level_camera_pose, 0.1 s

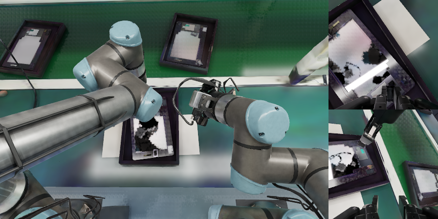R 81 609 304, -33 76 56, 34 -46 82, 38. L -118 702 346, -2 99 -12, -81 5 58, 15. Camera 779, -3 91 40, 100 4 0
R520652326467576556534454582038 L471676337498599488419505558015

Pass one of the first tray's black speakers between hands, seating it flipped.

R506649325451559565553461575038 L467665337497589454431531565000
